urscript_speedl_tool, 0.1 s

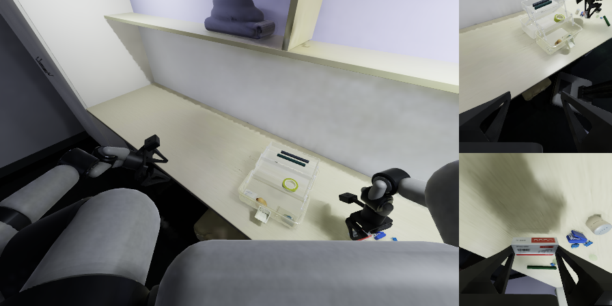R 457 626 229, 6 98 -21, 95 1 30, 70. L -231 483 401, 71 67 21, 32 -4 -95, 90. Base. Camera 682, 0 71 71, 100 0 0

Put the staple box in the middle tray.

speedl(in_tool([0.082, -0.020, -0.086, -0.13, 0.27, -0.64]), a=5) # right
rq_move(87) # right
speedl(in_tool([0.000, 0.000, 0.000, 0.00, 0.00, 0.00]), a=5) # left
rq_move(1) # left
set_base([0.000, 0.000, 0.00])
